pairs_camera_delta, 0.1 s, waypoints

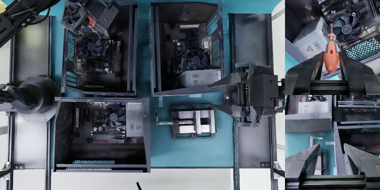R 192 2 476, -72 4 69, -1 -100 5, 42. L -181 -252 598, -2 5 100, -52 85 -5, 22. Camera 830, 2 -5 -100

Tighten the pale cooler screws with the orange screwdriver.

R: position x=+0 y=-1 z=+0 rotation rx=-0.3 ry=+0.5 rz=-0.3 grip=+1 | L: position x=+2 y=+0 z=-2 rotation rx=-0.4 ry=+0.9 rz=+19.4 grip=-22
